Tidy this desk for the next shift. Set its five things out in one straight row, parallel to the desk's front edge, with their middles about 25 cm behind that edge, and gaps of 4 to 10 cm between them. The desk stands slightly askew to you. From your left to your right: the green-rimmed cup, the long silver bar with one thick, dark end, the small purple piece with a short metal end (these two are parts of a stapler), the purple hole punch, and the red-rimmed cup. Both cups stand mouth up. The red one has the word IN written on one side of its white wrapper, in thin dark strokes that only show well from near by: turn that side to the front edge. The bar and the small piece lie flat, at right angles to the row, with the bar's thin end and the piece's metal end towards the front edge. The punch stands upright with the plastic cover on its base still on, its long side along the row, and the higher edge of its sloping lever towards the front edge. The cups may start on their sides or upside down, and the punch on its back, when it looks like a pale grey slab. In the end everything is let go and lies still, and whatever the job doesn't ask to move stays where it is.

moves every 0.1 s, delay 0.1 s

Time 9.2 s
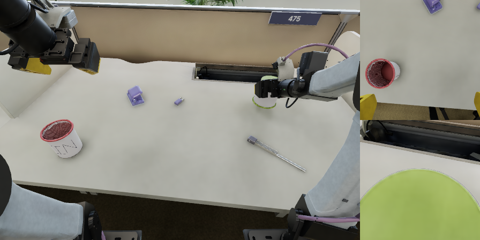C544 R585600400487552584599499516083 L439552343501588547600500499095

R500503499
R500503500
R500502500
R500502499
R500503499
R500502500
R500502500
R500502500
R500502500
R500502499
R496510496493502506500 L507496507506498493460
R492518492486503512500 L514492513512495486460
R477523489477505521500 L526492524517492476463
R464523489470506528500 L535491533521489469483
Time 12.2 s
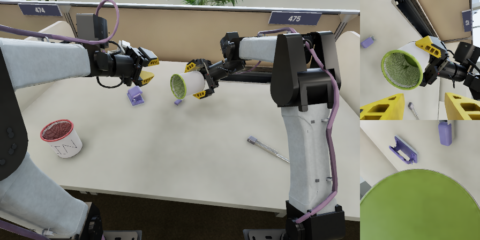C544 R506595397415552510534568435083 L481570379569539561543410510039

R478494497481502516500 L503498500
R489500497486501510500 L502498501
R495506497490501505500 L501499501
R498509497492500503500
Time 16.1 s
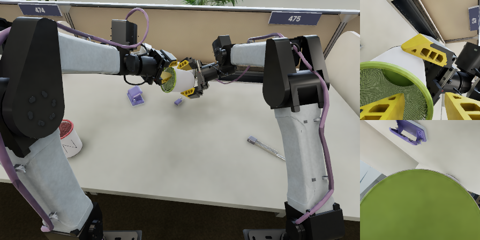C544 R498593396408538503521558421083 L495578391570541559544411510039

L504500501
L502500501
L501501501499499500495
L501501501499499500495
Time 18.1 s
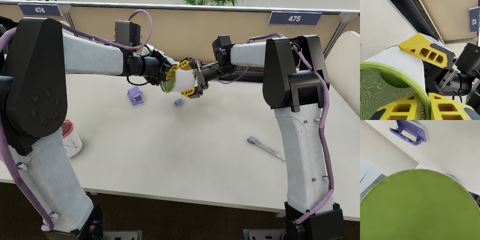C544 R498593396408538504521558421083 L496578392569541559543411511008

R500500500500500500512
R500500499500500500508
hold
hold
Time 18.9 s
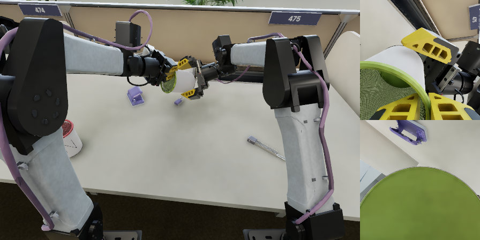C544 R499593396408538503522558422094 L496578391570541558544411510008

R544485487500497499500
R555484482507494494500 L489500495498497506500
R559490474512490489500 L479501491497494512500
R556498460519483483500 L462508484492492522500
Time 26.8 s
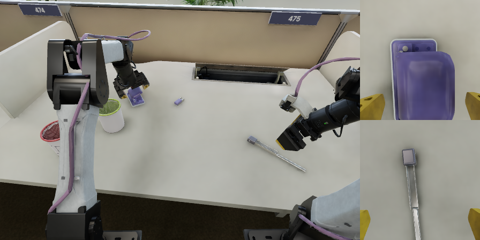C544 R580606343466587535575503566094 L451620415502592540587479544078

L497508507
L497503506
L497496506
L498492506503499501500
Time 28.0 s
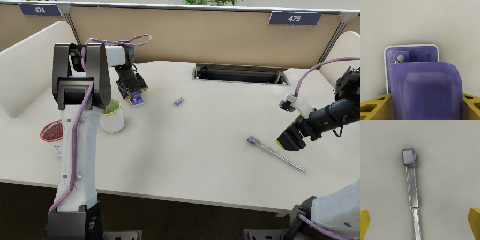C544 R580606343466587535575503566094 L450622417501591541587479544055

L498501499499500501489
L499501499499500501494
L499501499499500501494
L499494494498500501494
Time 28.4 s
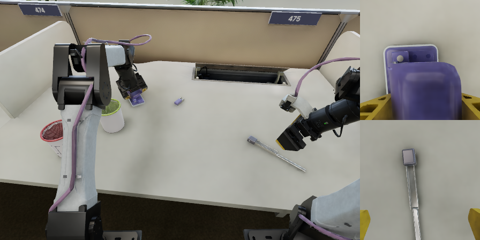C544 R580606343466587535575503566094 L450622417501591541587479544055

L499487490496500500504
L499479492496500500500
L500471495
L501469503502500500500
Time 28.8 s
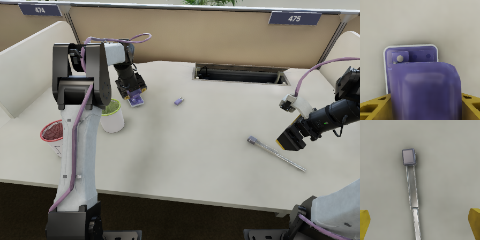C544 R580606343466587535575503566094 L450619415500593537587482545055

L501475506504500500500
L501486503
L501490501
L501489503503500499500
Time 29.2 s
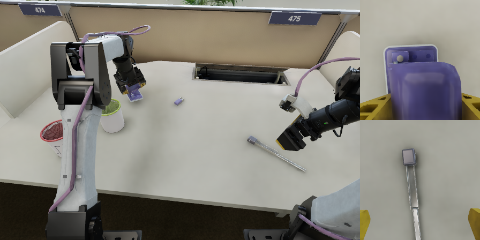C544 R580606343466587535575503566094 L450615416499592538587482546055

L502490504503500499500
L502490504503501499500
L502490504503501499500
L502490504503500499500
L502490504503500499500
L502491503503500499500
L501492503
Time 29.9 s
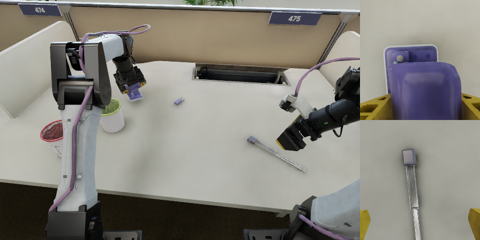C544 R580606343466587535575503566094 L450614416499592538587482546055

L501492502
L501493502
L501493502
L501493501
L501494500
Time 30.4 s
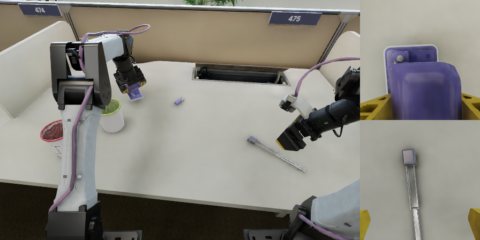C544 R580606343466587535575503566094 L450614417500592539587481545055

L500494500
L500496500
hold
L500502499
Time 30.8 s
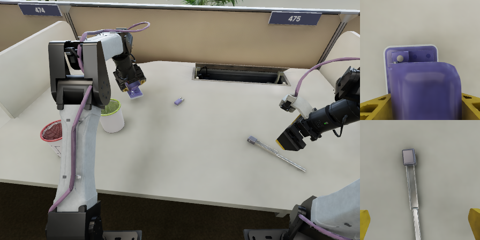C544 R580606343466587535575503566094 L450611417500591541587480545055

L500503498
L500503498
L500503498
L500503498
L500503499
hold
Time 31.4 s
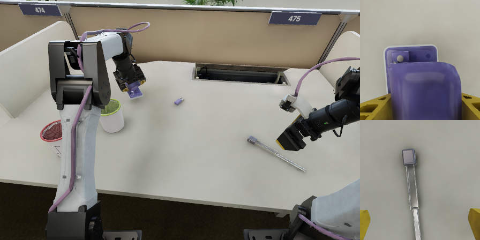C544 R580606343466587535575503566094 L450612417500591541587480545055

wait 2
L508500498501508500500
L515500495502516500500
L530498484503529501500
L541493477504538501500
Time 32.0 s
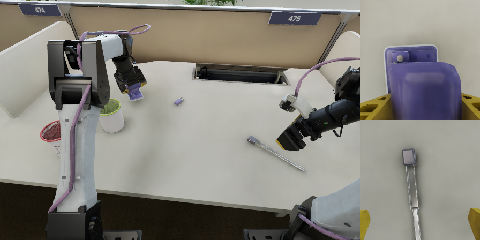C544 R580606343466587535575503566094 L451614415503592539590481539055

L552489466502546500500
L557489460501550499500
L557491457501551499500
L555496454500551499500
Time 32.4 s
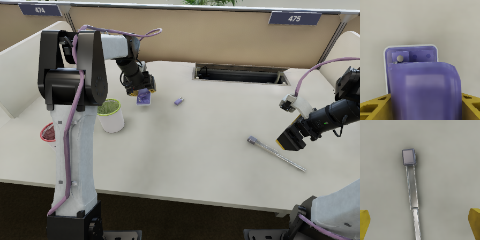C544 R580606343466587535575503566094 L466612404518592535598480500055

L553496455500551499500
L553495456500551499500
L553503455498551499500
L552511453495551499500
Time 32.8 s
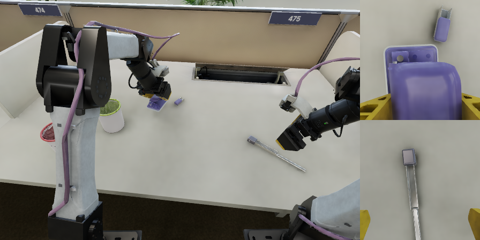C544 R580606343466587535575503566094 L485610391533592521584481449055

L551511450494550498500
L550510450494550498500
L549512450493550498500
L548516449492549499500
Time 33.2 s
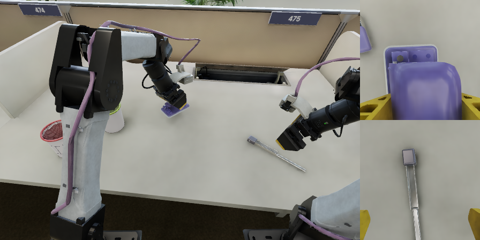C544 R580606343466587535575503566094 L499608381539592506555482419055

L546520449491548500500
L544521450491546500500
L540522459493537499500
L537522467494529498500
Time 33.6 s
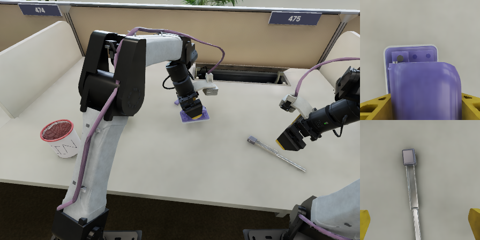C544 R580606343466587535575503566094 L516610370537592490513484402055

L522528476494518499500
L511535483493511499500
L502534487492506500500
L497532488491503501500
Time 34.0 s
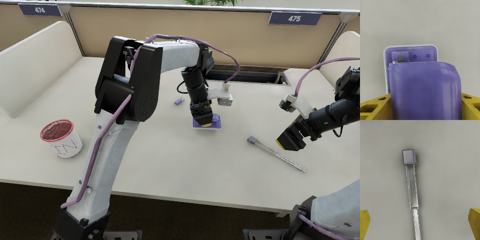C544 R580606343466587535575503566094 L524614365535592485493486401055

L497526489491502501500
L498522489491502501500
L498520489491502501500
L497520489491501501500
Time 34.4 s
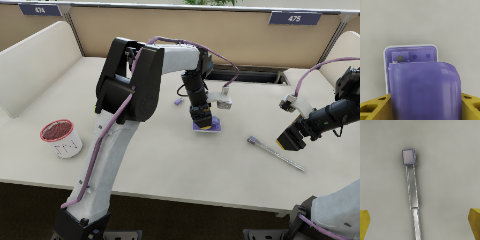C544 R580606343466587535575503566094 L524616365535592485492486401055

L497520489491501501500
L497520488491501501500
L497518489491501501500
L497512491493501501500
L498504494496500500500
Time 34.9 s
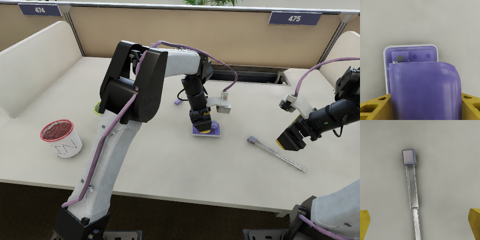C544 R580606343466587535575503566094 L524620363534592479491481402055

L499498497
L499496499
L499496500
L499496500
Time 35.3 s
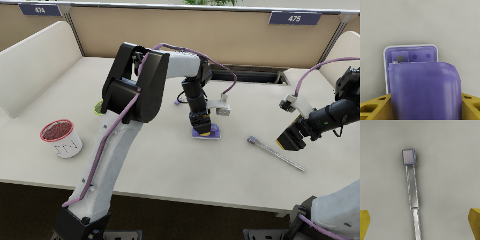C544 R580606343466587535575503566094 L524622362534591476491478403055

L499496500
L500496501
L500496501
L500496501
L500497501
L500497501
L500497501
L500497501
L500497501
L500497501
L500497501
L500497501
L500498501
hold
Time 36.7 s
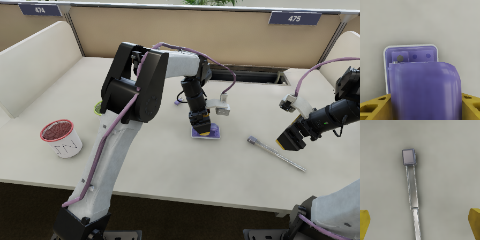C544 R580606343466587535575503566094 L524621362535591477491478403055

hold
hold
hold
L500501500500500500524
L500501500500500500524
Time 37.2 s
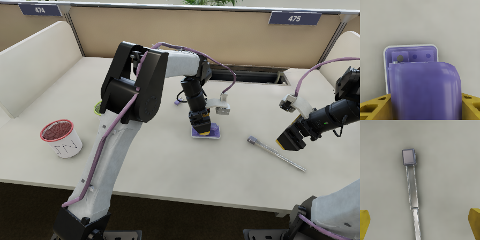C544 R580606343466587535575503566094 L524621362535591477491478403063

L500501500500500500515
L500503500
L500505499
L500505499
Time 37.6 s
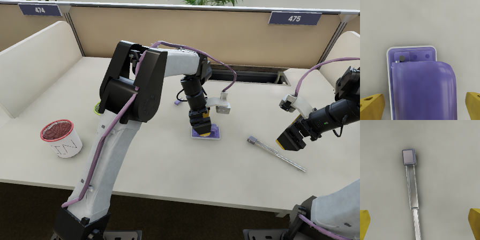C544 R580606343466587535575503566094 L524620362535591477491479403078

L496492499
L492480499498500501500
L489463502500498503500
L487448508503495503500
L482451525507485502494
L474461540509474503494
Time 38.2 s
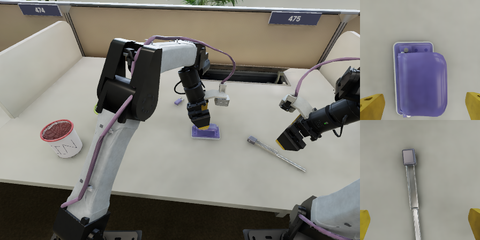C544 R580606343466587535575503566094 L522611364536591479495480402077

L466478553510464503489
L463490562511459503489
L464506563511457504489
L465518561509456505489
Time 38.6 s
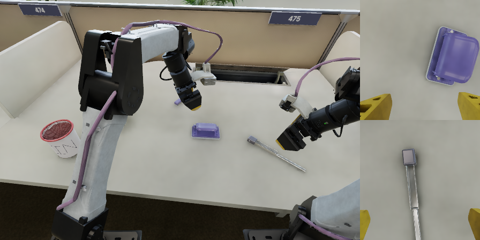C544 R580606343466587535575503566094 L511603378538593498528487405062

L466521559509457505489
L466519560510458505489
L472516553509464504491
L478517545507471503495
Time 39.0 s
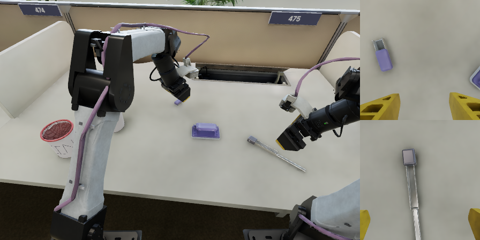C544 R580606343466587535575503566094 L499606392531593518564494423046

L487518531504481503500
L494517521503489503500
L498512516503494502500
L499508514504496502500
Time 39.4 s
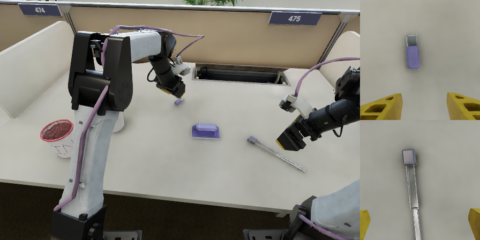C544 R580606343466587535575503566094 L495609398526593525577496436043

L499509513503497502500
L499509512503498503500
L499509509502498502500
L500507506
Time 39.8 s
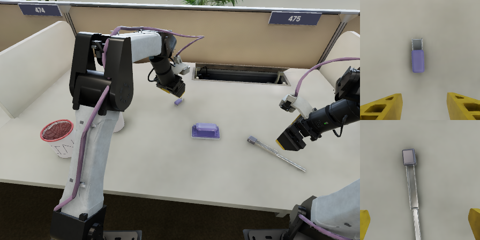C544 R580606343466587535575503566094 L494610400524593528578498438043

L501503503
hold
hold
hold
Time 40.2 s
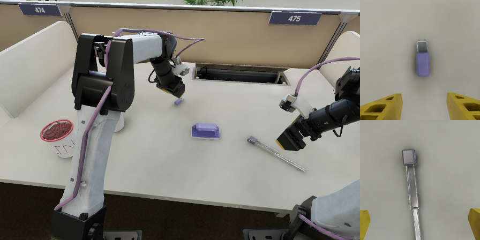C544 R580606343466587535575503566094 L494611402523593529579500439043

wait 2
L504502506501501500500
L508504513503500499500
L511515517503500499500
L512525516
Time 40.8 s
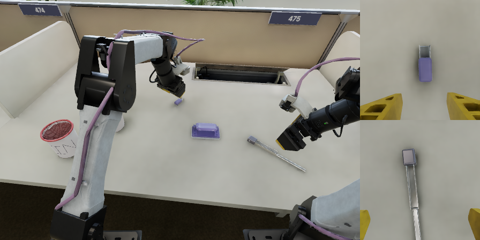C544 R580606343466587535575503566094 L495613405523592531579501439043

L512531511
L511532507500501500500
L508526504499501500500
L505522501498500501500
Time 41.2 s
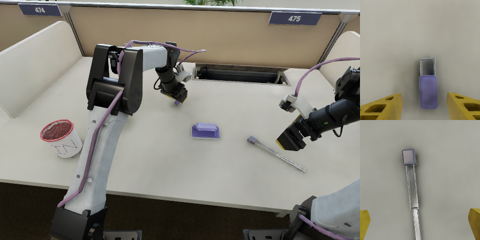C544 R580606343466587535575503566094 L497623408523593530579500439043

L503514500
L503505501
L503502500
L503501500
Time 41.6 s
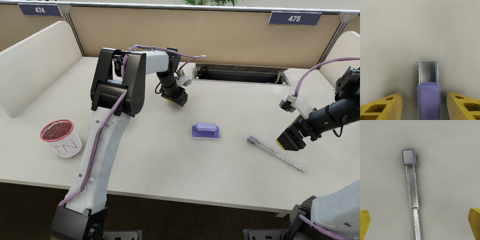C544 R580606343466587535575503566094 L497627408522593529580500440043

L503502499500501500495
L503502499500501500495
L503502499500501500493
L503502499500501500493
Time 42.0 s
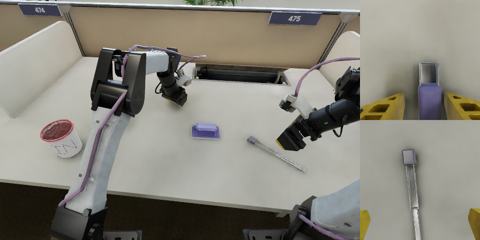C544 R580606343466587535575503566094 L497627408522593529580500440036

L503502499500501500493
L501502499499501500493
L500502499499500500493
L499502499499500500493
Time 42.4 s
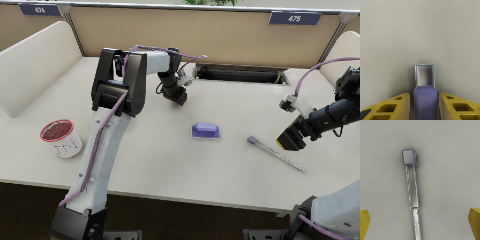C544 R580606343466587535575503566094 L498627408523593530579500439025

L499502498499500500493
L499502498499500501493
L498502498499500501493
L498502498499500501493
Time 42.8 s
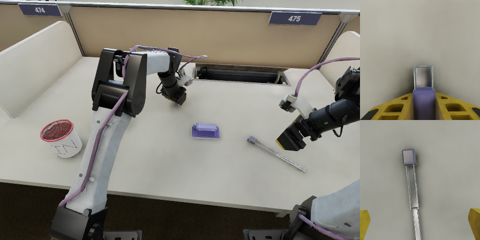C544 R580606343466587535575503566094 L498627408523593530579500439018

L499502498499500501495
L499502498499500500495
L497494494497500501506
L496487490496500502500
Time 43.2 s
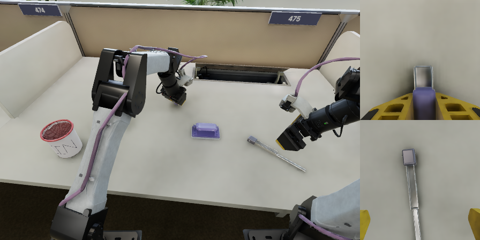C544 R580606343466587535575503566094 L498627408523593529579500439018

L496479492496500501500
L498471497
L501469504502500499500
L502472507504500498500
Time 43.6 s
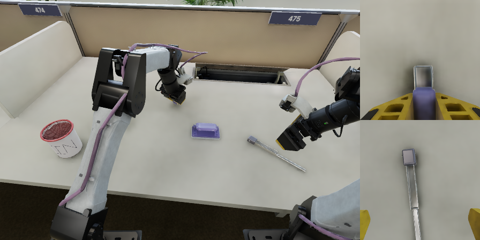C544 R580606343466587535575503566094 L498621407522594526579499439018

L501483504503500499500
L501487502
L501487503503500499500
L501487504503500499500
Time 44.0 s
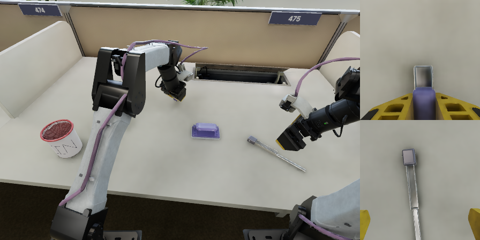C544 R580606343466587535575503566094 L498620407522594526579499439018

L501487504503500499500
L501487504503500498500
L502487504503500498500
L502488504503500499500
L501488504503500499500
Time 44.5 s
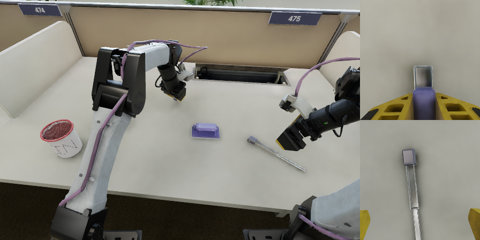C544 R580606343466587535575503566094 L498620407521594526579499439018

L501490503
L501493501
L500493501
L501493501
L500493501
L500494501
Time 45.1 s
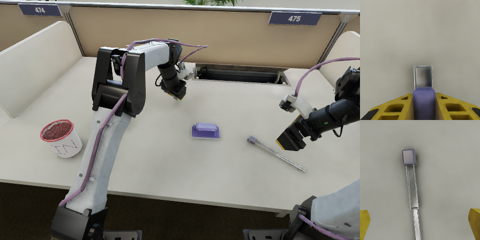C544 R580606343466587535575503566094 L498619407522594527579499439018

L500495501
L500498500
hold
L500503500
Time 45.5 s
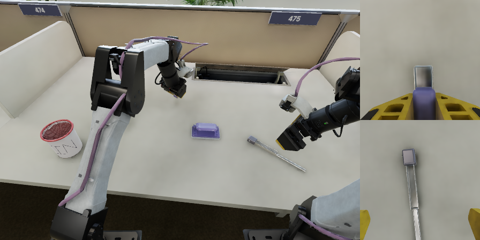C544 R580606343466587535575503566094 L498617408522593529579500439018

L500503499
L500503499
L500503499
L500503499
L500503499
L500503499
L499503492499509499500
L498504484498518498500
L494499475499531498500
L491490471501539497500
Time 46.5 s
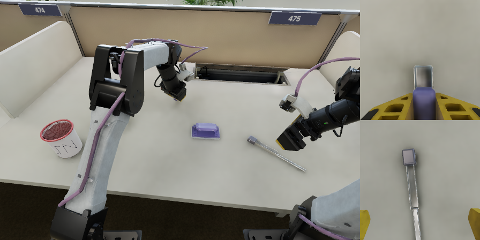C544 R580606343466587535575503566094 L498620404525594524573498432018

L484486472503543497500
L481487471504544498500
L484504476503535499500
L489520480501526500500
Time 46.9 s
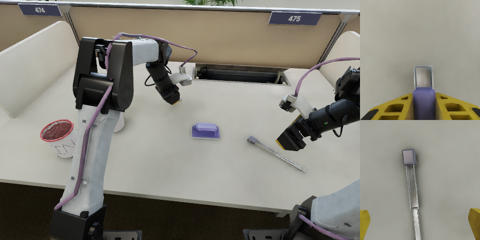C544 R580606343466587535575503566094 L492617395533593515539501408018

L495529487499516499500
L499531495499510498500
L501522500500505498500
L500517500499503498500
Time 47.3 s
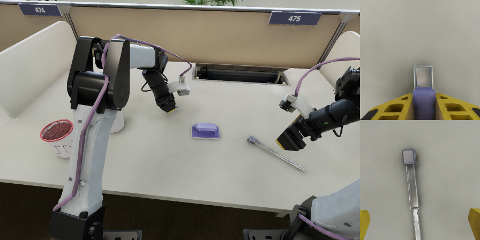C544 R580606343466587535575503566094 L492622392534593511527501404018

L499516498497502498500
L499514496496501498500
L499514496495501498500
L498514495495500498500
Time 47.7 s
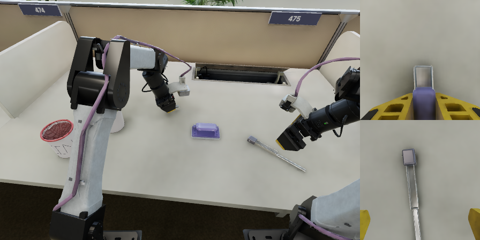C544 R580606343466587535575503566094 L492623393535593513526504403018

L498514495495500499500
L498512496496500499500
L499508496497500500500
L500503497
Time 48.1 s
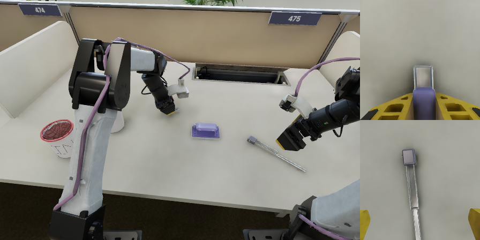C544 R580606343466587535575503566094 L491626392536593510526500403018

hold
hold
hold
L500500499500500500524
L500500499500500500524
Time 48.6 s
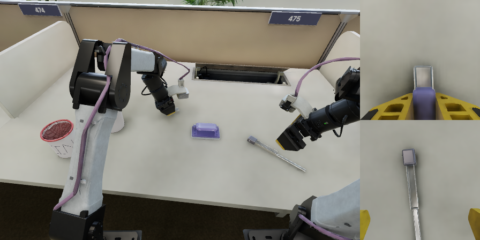C544 R580606343466587535575503566094 L491626392536593510526500403023

L500500499500500500514
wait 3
L498482500501499500500
L495464500501498500500
L492454496499492501535
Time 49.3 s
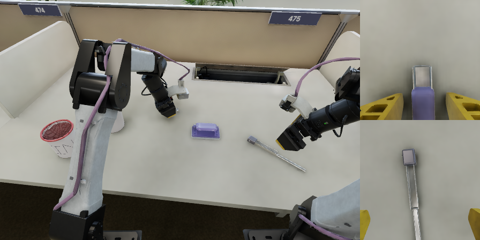C544 R580606343466587535575503566094 L491626391536593508526498403041

L490445495498485502535
L492443504501469501517
L494447513503455502500
L496459512502447502500
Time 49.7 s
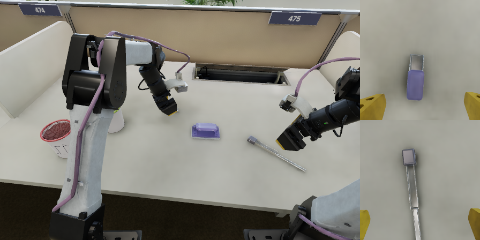C544 R580606343466587535575503566094 L489617390534594510541495409076

L497471506499444503500
L501486501496445504500
L502494501494445506500
L500493500495444506500
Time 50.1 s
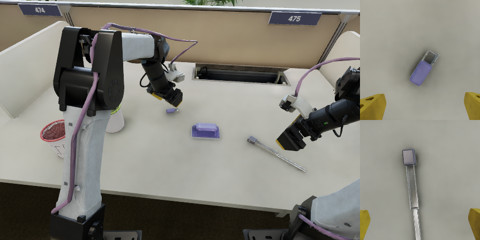C544 R580606343466587535575503566094 L489612390520596518583493445076

L497492500496443507500
L498493501497445507500
L498495500497447507500
L501498503498454506500
